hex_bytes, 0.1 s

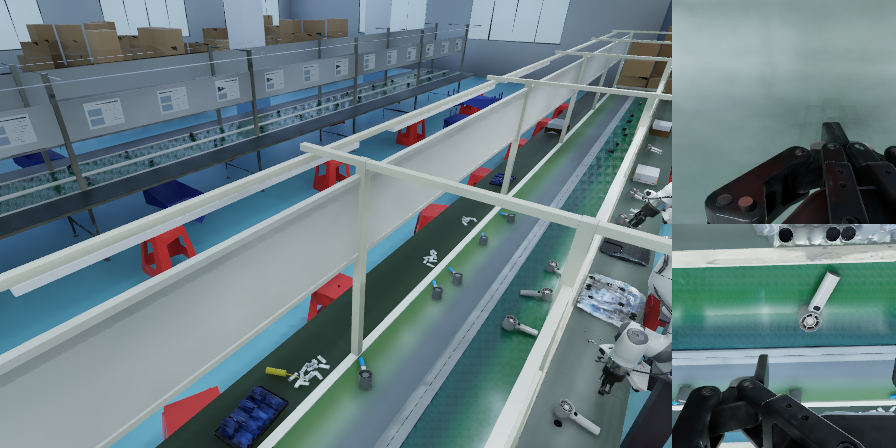R 1542 1057 1830, -36 89 27, -64 -2 -77, 88. L 1094 1414 1090, -1 100 7, -63 5 -78, 2. Camera 1449, 0 49 87, 100 0 0

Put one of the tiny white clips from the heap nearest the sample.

8008008008008008000008007FC826800800800FED
